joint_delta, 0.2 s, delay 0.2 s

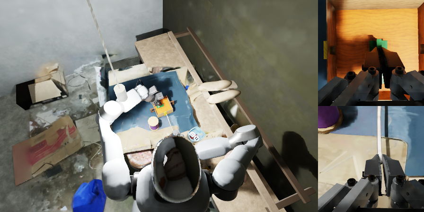R joints -3 49 -88 118 80 7 66, 407 -63 76, 73 18 -66, 31 -95 8, 6. L joints -24 -75 97 -50 -76 14 36, 645 20 84, 14 -49 -86, -95 -32 2, 5. Camera -86 40 1342, 50 0 -87, -3 -100 -2

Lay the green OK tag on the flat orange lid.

R500500500500500500500494 L512497500509502489496513
